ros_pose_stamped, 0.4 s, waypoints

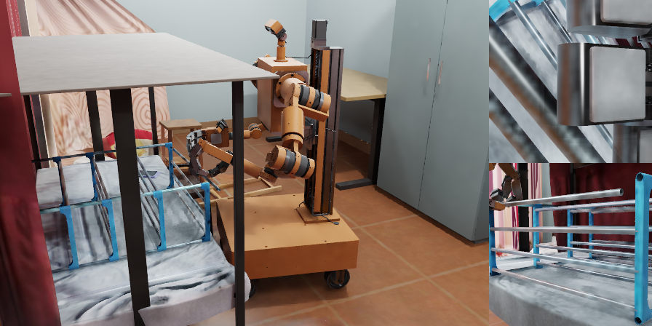R 321 -323 216, -5 99 12, -59 -12 80, 114, tips -130 -31 147, -226 -161 109, -204 -194 105, -175 -219 94. L 437 275 228, 35 12 -93, 85 37 37, 0, tips -140 69 118, -121 91 112, -67 84 91, -45 108 82. Base. Camera 584 2129 964, -17 -92 -34, -98 18 0
right_pose: {position: {x: 0.3206, y: -0.3228, z: 0.2162}, orientation: {x: -0.224, y: 0.626, z: 0.715, w: 0.217}}
right_gripper: {position: 0.1140}
right_thumb: {thumb_x: -0.1304, thumb_y: -0.0308, thumb_z: 0.1465}
right_index: {index_x: -0.2256, index_y: -0.1613, index_z: 0.1093}
right_middle: {middle_x: -0.2038, middle_y: -0.1942, middle_z: 0.1052}
right_ring: {ring_x: -0.1746, ring_y: -0.2193, ring_z: 0.0939}
left_pose: {position: {x: 0.4370, y: 0.2753, z: 0.2275}, orientation: {x: 0.542, y: 0.819, z: 0.150, w: 0.117}}
left_gripper: {position: 0.0000}
left_thumb: {thumb_x: -0.1404, thumb_y: 0.0686, thumb_z: 0.1178}
left_index: {index_x: -0.1207, index_y: 0.0915, index_z: 0.1118}
left_middle: {middle_x: -0.0673, middle_y: 0.0844, middle_z: 0.0913}
left_ring: {ring_x: -0.0449, ring_y: 0.1080, ring_z: 0.0821}
base: {forward: 0.0000, left: 0.0000, turn_left: 0.000}

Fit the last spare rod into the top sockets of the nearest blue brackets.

right_pose: {position: {x: 0.3206, y: -0.3229, z: 0.2163}, orientation: {x: -0.224, y: 0.626, z: 0.715, w: 0.217}}
right_gripper: {position: 0.1136}
right_thumb: {thumb_x: -0.1312, thumb_y: -0.0314, thumb_z: 0.1460}
right_index: {index_x: -0.2249, index_y: -0.1608, index_z: 0.1097}
right_middle: {middle_x: -0.2034, middle_y: -0.1940, middle_z: 0.1053}
right_ring: {ring_x: -0.1740, ring_y: -0.2189, ring_z: 0.0942}
left_pose: {position: {x: 0.4425, y: 0.2726, z: 0.2277}, orientation: {x: 0.542, y: 0.819, z: 0.149, w: 0.118}}
left_thumb: {thumb_x: -0.1405, thumb_y: 0.0689, thumb_z: 0.1175}
left_index: {index_x: -0.1210, index_y: 0.0918, index_z: 0.1121}
left_middle: {middle_x: -0.0672, middle_y: 0.0841, middle_z: 0.0906}
left_ring: {ring_x: -0.0449, ring_y: 0.1080, ring_z: 0.0820}
